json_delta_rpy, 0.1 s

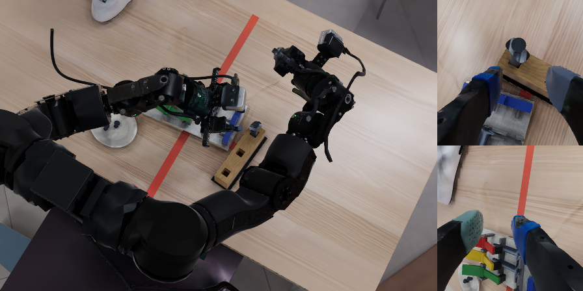R 462 -136 196, 42 65 -63, 12 -73 -67, 26. L 309 -117 155, 26 -68 -69, -93 -36 1, 33. Camera -54 -264 1370, 23 13 -96, 48 -88 0

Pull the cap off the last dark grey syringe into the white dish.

{"right": {"position": {"x": -0.5, "y": -0.6, "z": -0.6}}, "left": {"grip": 0.37}}
